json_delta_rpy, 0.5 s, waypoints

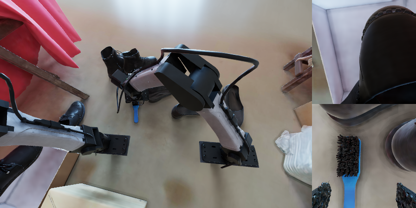R 263 154 101, 33 12 -94, 20 -98 -5, 71. L -189 551 225, -14 12 -98, 31 95 7, 3. Camera -78 -1 719, 44 8 -89, 9 -100 -4

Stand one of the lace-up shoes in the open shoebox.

{"right": {"position": {"x": -1.2, "y": 18.6, "z": -6.0}, "rotation": {"roll": -2.2, "pitch": -3.3, "yaw": -0.7}, "grip": 0.77}, "left": {"position": {"x": -34.8, "y": -33.7, "z": -10.2}, "rotation": {"roll": -9.6, "pitch": 1.3, "yaw": 3.5}, "grip": 0.00}}
